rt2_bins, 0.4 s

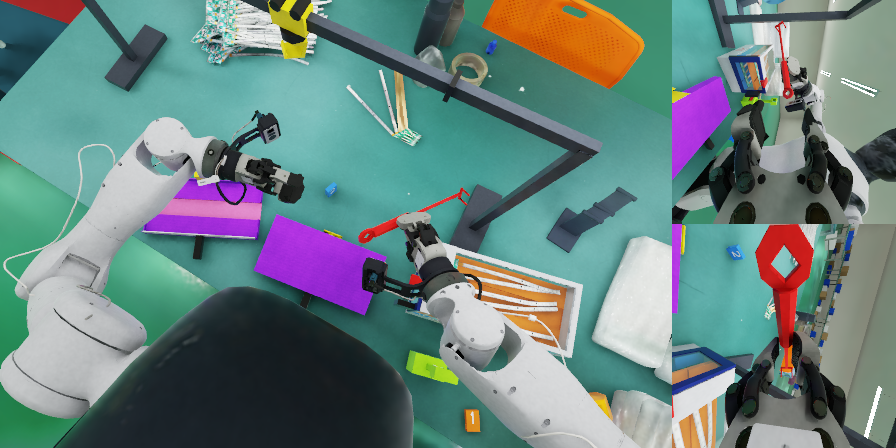R 425 -29 271, 58 67 -46, 37 28 88, 18. L 370 183 286, 25 -96 -7, 1 -7 100, 49. Camera 198 -7 982, 20 12 -97, 52 -85 0

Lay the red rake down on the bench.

0 128 160 130 152 108 142 255 128 128 128 128 128 128 150
